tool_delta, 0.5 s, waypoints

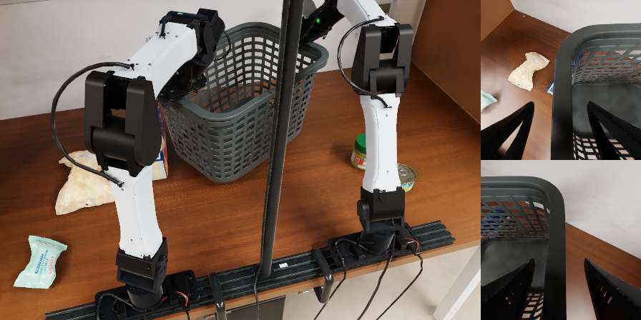R 148 525 1058, -50 72 48, 71 1 71, 71. L -168 520 783, -47 77 43, 70 3 71, 71. Camera 791, 0 68 73, 100 0 0

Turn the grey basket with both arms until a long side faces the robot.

R502499497500501500499 L500500500500500500499
